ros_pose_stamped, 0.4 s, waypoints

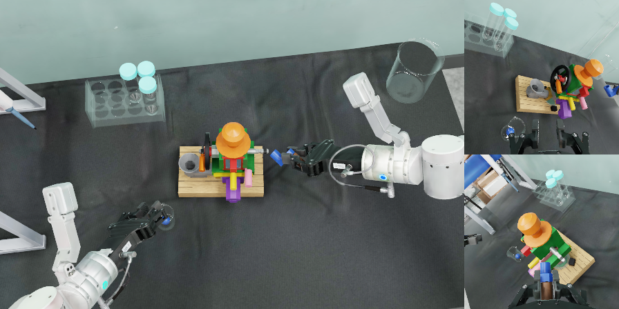R 514 -82 182, 39 80 -45, 69 -58 -44, 16. L 445 173 163, 76 -49 -43, -21 -81 55, 24. Camera 86 69 1083, 44 -5 -90, -11 -99 0
right_pose: {position: {x: 0.5136, y: -0.0815, z: 0.1821}, orientation: {x: -0.813, y: -0.252, z: -0.360, w: 0.382}}
right_gripper: {position: 0.0156}
left_pose: {position: {x: 0.4448, y: 0.1731, z: 0.1633}, orientation: {x: 0.844, y: 0.033, z: 0.437, w: 0.309}}
left_gripper: {position: 0.0243}

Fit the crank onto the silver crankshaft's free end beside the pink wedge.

right_pose: {position: {x: 0.5369, y: -0.1108, z: 0.1667}, orientation: {x: -0.772, y: -0.455, z: -0.325, w: 0.302}}
right_gripper: {position: 0.0000}
left_pose: {position: {x: 0.4460, y: 0.1909, z: 0.1703}, orientation: {x: 0.896, y: -0.110, z: 0.407, w: 0.141}}
left_gripper: {position: 0.0246}
